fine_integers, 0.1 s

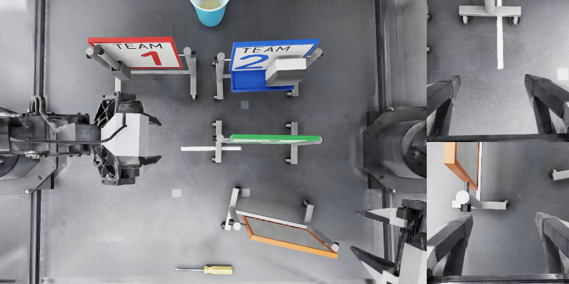R -143 -257 218, 10 53 -84, 99 -15 2, 56. L 17 101 170, 0 -56 -83, -100 0 0, 56. Camera -7 -9 722, 4 0 -100, 0 -100 0
-14303,-25734,21789,-20589,-17766,-6235,5591,1651,10112,17015,18834,-18777,5806,5557

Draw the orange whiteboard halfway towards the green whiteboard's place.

-16449,-25648,22135,-20486,-17544,-6261,5680,1671,10085,17033,18833,-18781,5807,5679
